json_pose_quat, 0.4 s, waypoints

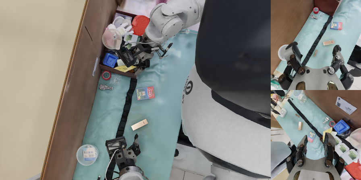R 304 -104 217, 35 61 -71, 73 -66 -20, 57. L 275 181 170, 38 -66 -65, -87 -50 0, 107. Camera 233 123 1148, 4 -15 -99, -97 -24 0
{"right": {"position": [0.304, -0.104, 0.217], "rotation": [0.236, -0.861, -0.340, -0.295], "gripper": 0.057}, "left": {"position": [0.275, 0.181, 0.170], "rotation": [0.209, 0.786, -0.453, 0.365], "gripper": 0.107}}

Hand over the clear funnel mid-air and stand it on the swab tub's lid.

{"right": {"position": [0.336, -0.218, 0.238], "rotation": [0.117, -0.781, -0.389, -0.476], "gripper": 0.055}, "left": {"position": [0.275, 0.181, 0.172], "rotation": [0.210, 0.785, -0.454, 0.365], "gripper": 0.108}}
